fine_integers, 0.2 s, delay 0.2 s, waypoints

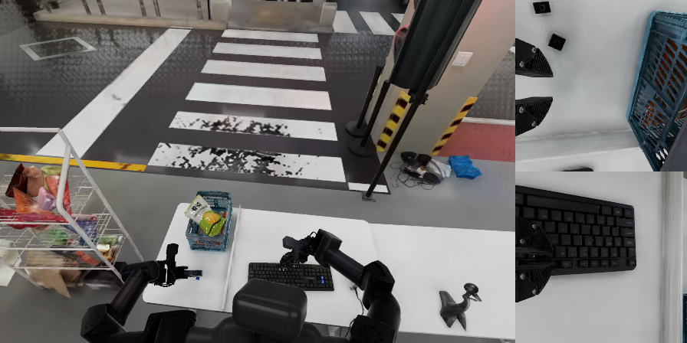R 471 -89 69, -4 51 -86, 100 4 -2, 9. L 394 338 55, 34 -49 -80, -3 -86 51, 23. Camera -101 31 1332, 69 3 -72, 6 -100 2
47060,-8869,6945,-18779,-19403,-4882,854,39395,33825,5488,25637,837,4551,2338

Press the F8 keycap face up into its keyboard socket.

47733,-10029,5745,-20078,-20781,-3363,0,39358,34424,4088,27554,-96,4898,2369
